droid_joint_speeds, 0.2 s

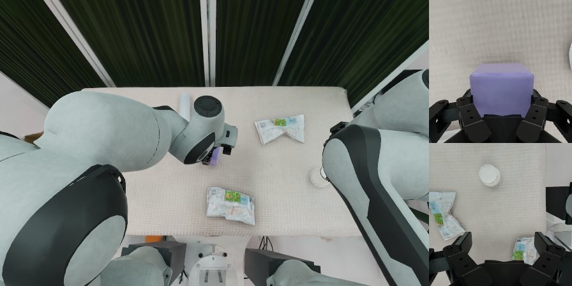R joints -1 -41 0 -154 0 113 46, 327 -254 304, 0 0 -100, -100 3 0, 85. L joints 7 11 -29 -147 14 156 18, 414 70 62, 0 0 -100, -99 11 0, 64. Camera 123 34 872, 38 2 -93, 8 -100 1

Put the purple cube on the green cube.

[0.00, 0.00, 0.00, 0.00, 0.00, 0.00, 0.00, 0.00, 0.33, -0.59, -0.04, -0.13, -0.77, -0.37, 0.45, 0.47]
